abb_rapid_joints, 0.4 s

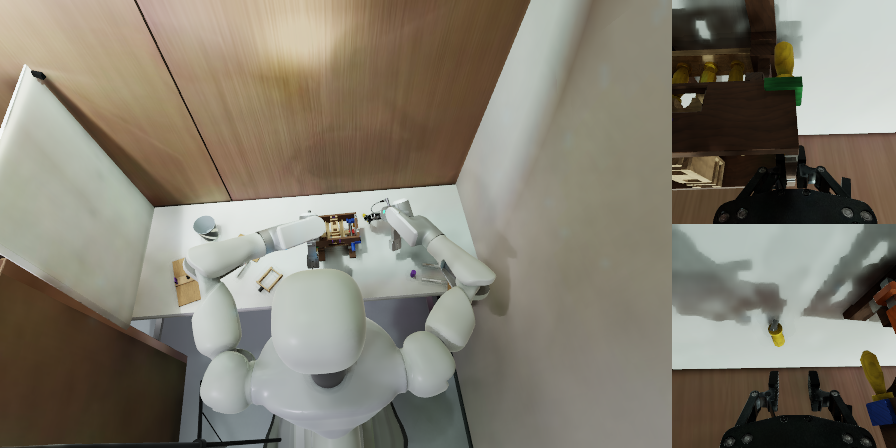R joints 82 41 -94 -66 -83 -45 2, 631 -197 85, 49 33 -81, -39 91 14, 28. L joints -106 13 119 -81 18 -15 -58, 561 38 140, 51 1 -86, 1 100 2, 9. Camera -136 -29 1298, 52 -2 -85, -7 -100 -3
T_ROB_R: MoveAbsJ [81.9,40.7,-94.4,-65.9,-83.0,-45.2,2.0], vmax, fine, tool0;
T_ROB_R: g_MoveTo 27.7;
T_ROB_L: MoveAbsJ [-106.3,13.2,118.7,-81.2,18.3,-14.8,-58.1], vmax, fine, tool0;
T_ROB_L: g_MoveTo 8.6;

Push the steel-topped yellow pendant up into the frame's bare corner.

T_ROB_R: MoveAbsJ [80.7,37.3,-97.1,-62.4,-89.4,-40.4,-0.2], vmax, fine, tool0;
T_ROB_R: g_MoveTo 28.5;
T_ROB_L: g_MoveTo 0.0;
